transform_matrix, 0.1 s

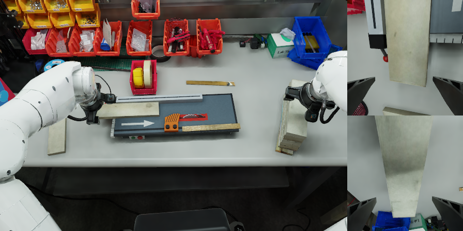R 504 -428 162, 42 -16 -89, 35 94 0, 80. L 586 283 85, 36 8 -93, -93 4 -36, 81. Camera -19 0 874, 57 0 -82, -5 -100 -4
right matrix: -0.837 0.352 0.420 0.504 0.313 0.936 -0.160 -0.428 -0.449 -0.002 -0.893 0.162; gripper: 0.080
left matrix: -0.010 -0.932 0.362 0.586 -0.996 0.041 0.079 0.283 -0.089 -0.360 -0.929 0.085; gripper: 0.081

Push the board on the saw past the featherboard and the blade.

right matrix: -0.837 0.351 0.420 0.504 0.312 0.936 -0.161 -0.428 -0.450 -0.004 -0.893 0.162; gripper: 0.081
left matrix: -0.019 -0.935 0.355 0.594 -1.000 0.024 0.010 0.310 -0.018 -0.355 -0.935 0.084
